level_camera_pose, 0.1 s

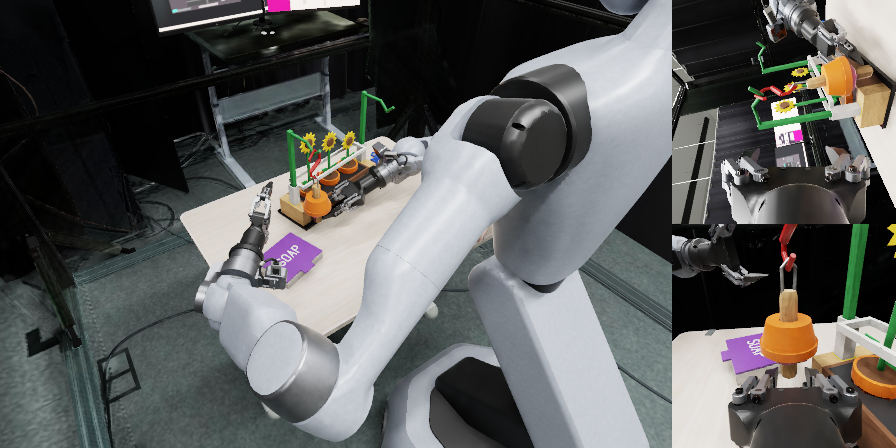R -45 757 876, -84 35 -42, -45 -1 89, 37. L -160 609 761, 14 -4 99, -17 98 6, 89. Camera 825, -1 67 74, 100 1 0
R489689469416535458455499589037 L460652440514496599483598506089

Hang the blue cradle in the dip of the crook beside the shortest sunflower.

R497689472416536459456497590037 L460652440514496599483598506090
